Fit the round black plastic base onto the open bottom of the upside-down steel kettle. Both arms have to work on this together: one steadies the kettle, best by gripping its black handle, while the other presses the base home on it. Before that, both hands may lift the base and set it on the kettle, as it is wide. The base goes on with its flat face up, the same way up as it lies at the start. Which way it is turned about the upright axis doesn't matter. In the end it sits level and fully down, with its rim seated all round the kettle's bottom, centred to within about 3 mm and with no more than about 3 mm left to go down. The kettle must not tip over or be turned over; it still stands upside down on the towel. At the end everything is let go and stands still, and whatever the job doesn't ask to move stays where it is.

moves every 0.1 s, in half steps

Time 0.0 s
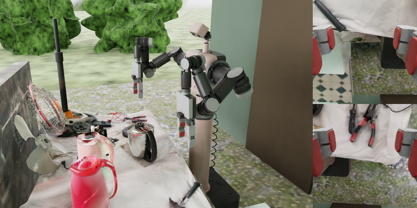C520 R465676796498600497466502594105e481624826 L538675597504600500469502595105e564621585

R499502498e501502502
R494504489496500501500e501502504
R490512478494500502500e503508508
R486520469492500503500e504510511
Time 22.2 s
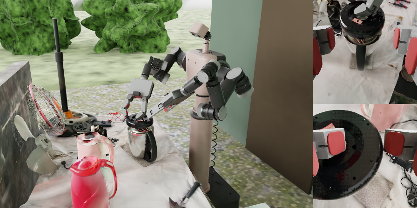C520 R462667654472571436409501541037e499625772 L500645624451564559577500563106e574629581

R505494490e507494491
R501492497
R499494498
R499494498
R499494498
R499494498
R499492498
R499494498
R499494498
R499494498
R499494498
R499492498
R499492498
R499494498
R499494498
R499494498
R499494498
R500494500
R499492498
R499492498
R499494498
R499494498
R499494498
R499494498
R499494498
R499494498
R501494497
R501498497
R501502497e486484509
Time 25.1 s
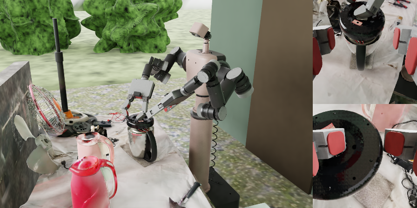C520 R463667653472571435409501540037e499624771 L500645624451564559577500563106e574629581

R501502497e483482511
R496502501
R499502498
R501502497
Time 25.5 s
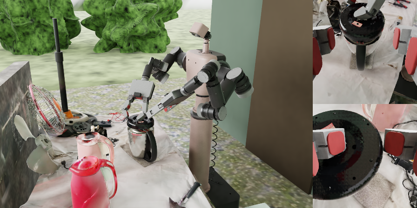C520 R462668653472571435409500540037e497623772 L500645624451564559577500563106e574629581

R501502497
R501502497
hold
R499500498
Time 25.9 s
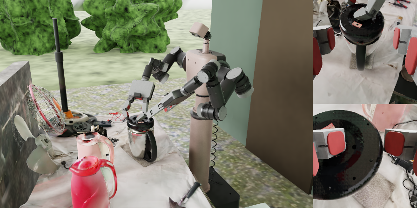C520 R462668652472571436409500540037e497623772 L500645624451564559577500563106e574629581

R499502498
R500502500
R500502500
R500502500
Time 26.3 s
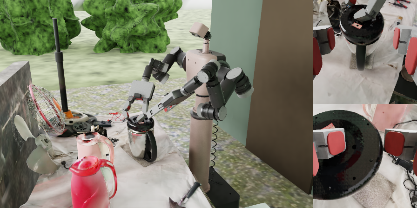C520 R463669652472571435408500540037e498624772 L500645624451564559577500563106e574629581

R500504500
R500504500
R500502500
R499502498
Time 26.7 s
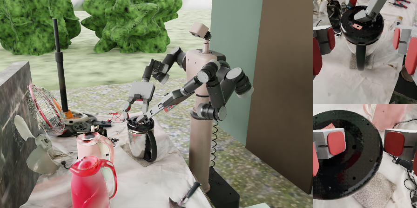C520 R463670652472571435408500540037e498624772 L500645624451564559577500563106e574629581

R499502498
R500502500
R500502500
R500504500
